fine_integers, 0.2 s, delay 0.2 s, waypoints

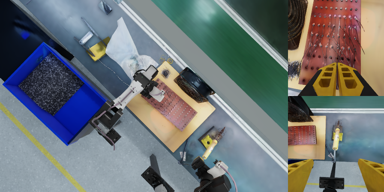R 278 -267 299, 46 3 -89, 3 -100 -1, 94. L 365 162 81, 8 -55 -83, -99 -15 1, 1. Camera 254 151 1415, 4 4 -100, 71 -71 0
27847,-26680,29852,-30307,-469,-7391,9400,36495,16227,8065,20445,-17446,6057,55

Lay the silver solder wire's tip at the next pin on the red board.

27853,-26680,29862,-30305,-466,-7400,9400,37551,15352,9034,20144,-16945,6729,0
